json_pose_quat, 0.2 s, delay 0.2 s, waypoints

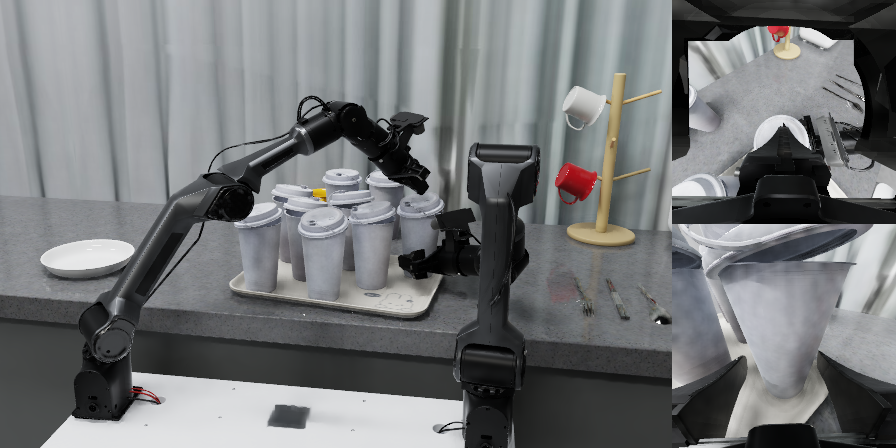R 384 -178 44, 68 69 -23, 71 -70 -1, 89. L 388 -169 188, 49 -58 -65, -76 -65 0, 0. Camera -910 -228 513, 94 16 -30, 17 -99 0
{"right": {"position": [0.384, -0.178, 0.044], "rotation": [0.241, -0.724, -0.300, -0.572], "gripper": 0.089}, "left": {"position": [0.388, -0.169, 0.188], "rotation": [0.176, 0.825, -0.382, 0.377], "gripper": 0.000}}

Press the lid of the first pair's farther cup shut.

{"right": {"position": [0.388, -0.176, 0.048], "rotation": [0.236, -0.718, -0.307, -0.578], "gripper": 0.070}, "left": {"position": [0.389, -0.169, 0.187], "rotation": [0.178, 0.824, -0.382, 0.379]}}
